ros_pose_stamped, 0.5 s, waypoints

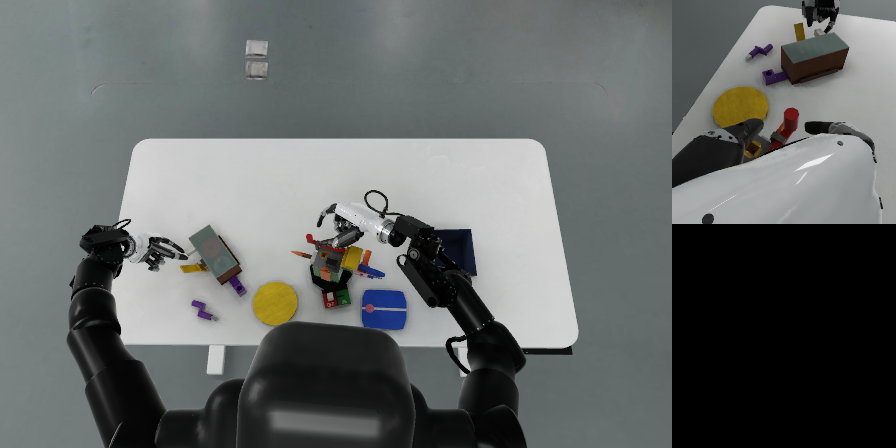R 443 4 175, -19 84 -51, 97 22 0, 33, tips -18 113 202, -19 171 220, -32 110 174, -53 115 167, -72 125 156. L 442 356 64, 0 -84 -54, 59 43 -68, 45, tips 30 109 190, 32 187 200, 39 126 149, 60 131 142, 82 135 135. Camera 15 -40 1221, 40 1 -92, -2 -100 -2
right_pose: {position: {x: 0.4433, y: 0.0039, z: 0.1748}, orientation: {x: -0.540, y: -0.679, z: -0.311, w: 0.388}}
right_gripper: {position: 0.0333}
right_thumb: {thumb_x: -0.0184, thumb_y: 0.1127, thumb_z: 0.2024}
right_index: {index_x: -0.0191, index_y: 0.1713, index_z: 0.2199}
right_middle: {middle_x: -0.0316, middle_y: 0.1097, middle_z: 0.1740}
right_ring: {ring_x: -0.0529, ring_y: 0.1152, ring_z: 0.1671}
right_little: {little_x: -0.0720, little_y: 0.1250, little_z: 0.1564}
left_pose: {position: {x: 0.4419, y: 0.3562, z: 0.0641}, orientation: {x: 0.270, y: 0.834, z: -0.458, w: 0.149}}
left_gripper: {position: 0.0447}
left_thumb: {thumb_x: 0.0297, thumb_y: 0.1087, thumb_z: 0.1899}
left_index: {index_x: 0.0319, index_y: 0.1874, index_z: 0.1996}
left_middle: {middle_x: 0.0387, middle_y: 0.1263, middle_z: 0.1485}
left_ring: {ring_x: 0.0603, ring_y: 0.1307, ring_z: 0.1418}
left_little: {little_x: 0.0815, little_y: 0.1345, little_z: 0.1354}

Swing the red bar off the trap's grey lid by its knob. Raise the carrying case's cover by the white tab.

right_pose: {position: {x: 0.4486, y: 0.0028, z: 0.1676}, orientation: {x: -0.541, y: -0.678, z: -0.312, w: 0.388}}
right_gripper: {position: 0.0304}
right_thumb: {thumb_x: -0.0183, thumb_y: 0.1120, thumb_z: 0.2028}
right_index: {index_x: -0.0191, index_y: 0.1714, index_z: 0.2199}
left_pose: {position: {x: 0.4439, y: 0.3521, z: 0.0631}, orientation: {x: 0.258, y: 0.832, z: -0.467, w: 0.155}}
left_gripper: {position: 0.0502}
left_thumb: {thumb_x: 0.0297, thumb_y: 0.1096, thumb_z: 0.1899}
left_index: {index_x: 0.0319, index_y: 0.1873, index_z: 0.1997}
